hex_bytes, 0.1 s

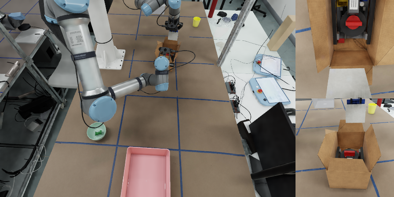R 122 806 867, 17 67 72, 97 0 -23, 45. L 207 739 1179, 13 91 40, -96 2 26, 30. Camera 1010, 0 82 57, 100 0 0

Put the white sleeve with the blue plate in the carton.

8008008008008008007F17FE807800800800800FFF
